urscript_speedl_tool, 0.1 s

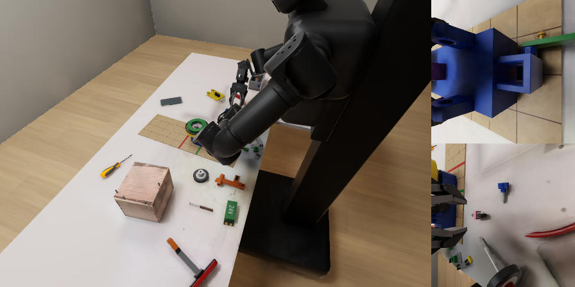R 116 755 1006, -18 85 -50, 94 0 -34, 42. L -9 812 789, -45 87 21, -42 0 -91, 80. Camera 851, 0 73 68, 100 0 0

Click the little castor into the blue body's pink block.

speedl(in_tool([0.029, -0.002, 0.027, -0.02, 0.03, -0.04]), a=5) # right
rq_move(156) # right
speedl(in_tool([0.000, 0.000, 0.000, 0.00, 0.00, 0.00]), a=5) # left
rq_move(162) # left
